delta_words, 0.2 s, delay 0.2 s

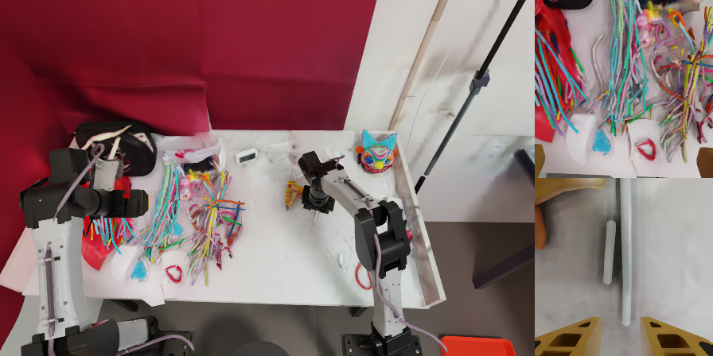R 140 935 516, 4 99 13, 96 0 -28, 23. L -373 671 391, 2 87 49, 100 -2 -1, 94. Camera 981, -2 83 56, 100 2 0

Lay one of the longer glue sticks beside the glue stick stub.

R right 3 down 30 away 2 tipnear 1 close 1 L right 0 tipaway 0
